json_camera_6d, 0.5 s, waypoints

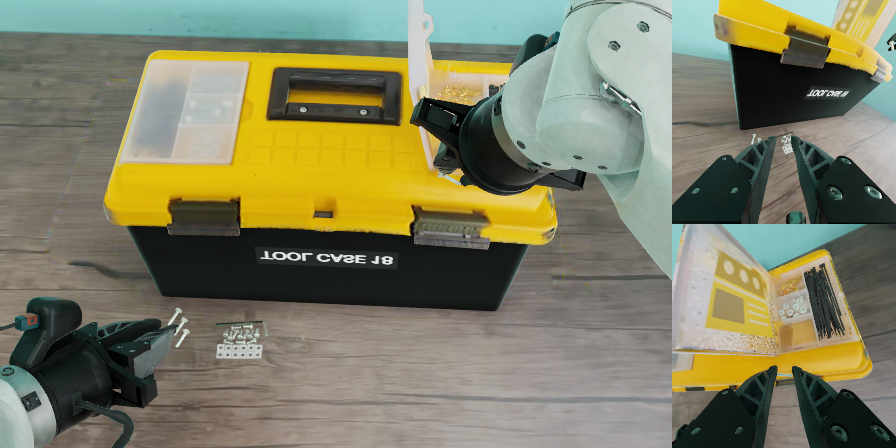R 106 -42 744, -25 16 96, 92 36 18, 21. L -173 107 813, 55 -28 79, 84 18 -52, 19. Camera 784, 0 -64 -77
{"right": {"position": [0.106, -0.042, 0.744], "rotation": [0.317, -0.919, 0.234, 0.916, 0.361, 0.176], "gripper": 0.021}, "left": {"position": [-0.173, 0.107, 0.813], "rotation": [-0.005, -0.942, -0.336, 0.838, 0.180, -0.516], "gripper": 0.019}}

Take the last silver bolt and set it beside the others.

{"right": {"position": [0.011, 0.015, 0.717], "rotation": [0.530, -0.593, 0.606, 0.648, 0.744, 0.163], "gripper": 0.010}, "left": {"position": [-0.131, 0.094, 0.732], "rotation": [-0.332, -0.918, -0.217, 0.667, -0.066, -0.742], "gripper": 0.020}}
